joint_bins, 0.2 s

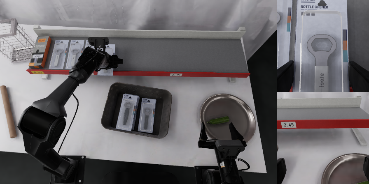R joints 1 2 0 1 15 0, 184 -282 179, 98 7 -20, 7 -100 1, 98. L joints -22 104 -85 13 48 -29, 445 181 170, 49 2 -87, 5 -100 0, 67. Camera 1 -5 881, 40 4 -92, 7 -100 -1

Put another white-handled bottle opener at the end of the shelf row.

128 128 128 128 128 128 255 133 140 112 124 131 135 159
